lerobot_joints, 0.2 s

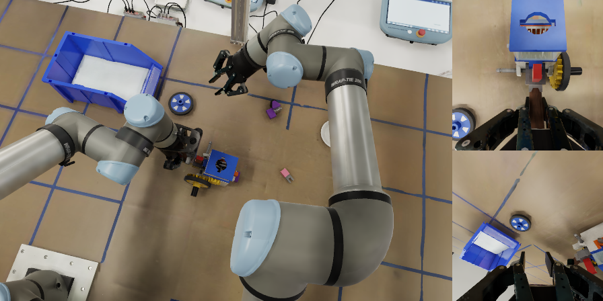R joints 96 -46 57 -88 -52 48, 693 5 191, -25 60 -76, -76 -61 -23, 39. L joints -106 -107 -110 -51 82 77, 482 62 105, -1 -15 -99, -100 4 0, 23. Camera 256 -122 972, 30 7 -95, 22 -98 0
{"right_j1.pos": 96.3, "right_j2.pos": -46.1, "right_j3.pos": 57.2, "right_j4.pos": -88.5, "right_j5.pos": -51.8, "right_j6.pos": 48.4, "right_grip.pos": 44, "left_j1.pos": -105.5, "left_j2.pos": -106.7, "left_j3.pos": -110.0, "left_j4.pos": -51.2, "left_j5.pos": 82.1, "left_j6.pos": 77.2, "left_grip.pos": 26}

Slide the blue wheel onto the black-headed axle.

{"right_j1.pos": 100.1, "right_j2.pos": -31.7, "right_j3.pos": 42.0, "right_j4.pos": -84.4, "right_j5.pos": -48.8, "right_j6.pos": 61.1, "right_grip.pos": 44, "left_j1.pos": -105.5, "left_j2.pos": -106.7, "left_j3.pos": -110.0, "left_j4.pos": -51.2, "left_j5.pos": 82.1, "left_j6.pos": 77.2, "left_grip.pos": 0}
